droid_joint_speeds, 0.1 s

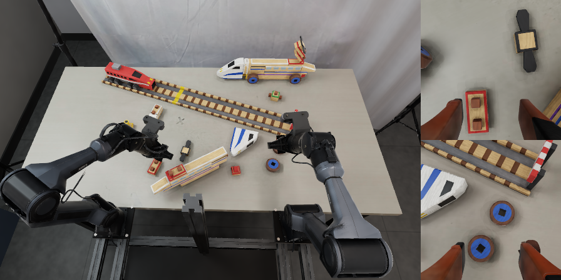R joints -5 57 -36 5 46 -6, 228 -276 171, 50 5 -87, 11 -99 0, 51. L joints -35 74 -38 1 40 -9, 221 162 109, 30 -15 -94, -41 -91 2, 50. Camera -192 -49 903, 50 3 -86, 3 -100 -2

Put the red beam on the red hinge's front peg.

[0.00, 0.00, 0.00, 0.00, 0.00, 0.00, 0.49, 0.06, 0.05, 0.21, 0.04, -0.11, -0.04, 0.48]
